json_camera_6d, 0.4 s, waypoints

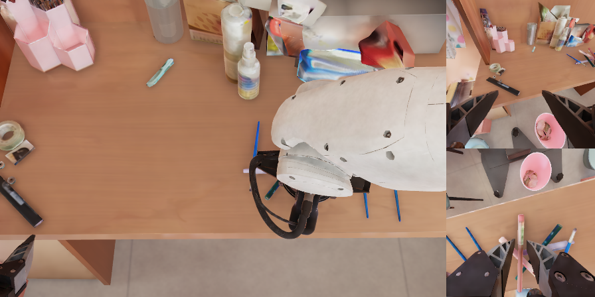R 124 47 741, 11 25 96, -96 -22 16, 20. L -281 111 638, 24 -41 88, 96 22 -15, 80. Camera 703, -4 -47 -88
{"right": {"position": [0.124, 0.047, 0.741], "rotation": [-0.253, 0.943, -0.215, -0.962, -0.220, 0.164], "gripper": 0.020}, "left": {"position": [-0.281, 0.111, 0.638], "rotation": [0.133, -0.884, -0.448, 0.963, 0.223, -0.155], "gripper": 0.080}}

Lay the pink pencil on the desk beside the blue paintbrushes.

{"right": {"position": [0.124, 0.047, 0.742], "rotation": [-0.254, 0.943, -0.216, -0.961, -0.222, 0.164], "gripper": 0.004}, "left": {"position": [-0.281, 0.111, 0.638], "rotation": [0.133, -0.884, -0.448, 0.963, 0.223, -0.155], "gripper": 0.080}}
